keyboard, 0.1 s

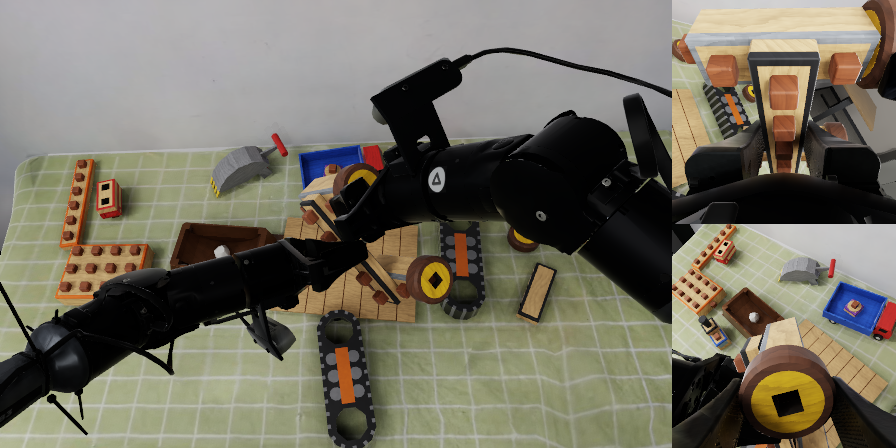R 6 397 289, -52 71 47, 76 13 64, 51. L -12 481 270, 86 29 42, 48 -73 -48, 31. Camera 711, -4 84 54, 100 5 0

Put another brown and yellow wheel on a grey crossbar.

R> x13 L> x13
